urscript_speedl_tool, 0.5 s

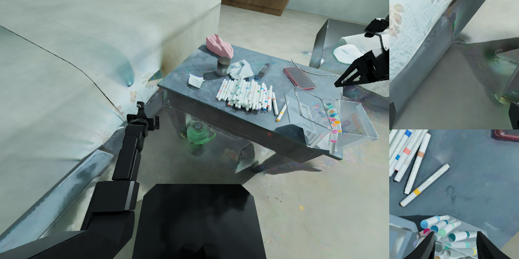R 442 242 301, -7 94 32, 98 0 21, 36. L -249 532 381, -10 56 82, 99 14 2, 99. Base. Camera 412, 0 87 50, 100 0 0

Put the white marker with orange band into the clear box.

speedl(in_tool([0.051, -0.032, 0.026, -0.15, -0.31, 0.53]), a=5) # right
rq_move(159) # right
speedl(in_tool([0.000, 0.000, 0.000, 0.00, 0.00, 0.00]), a=5) # left
rq_move(2) # left
set_base([0.000, 0.000, 0.000])
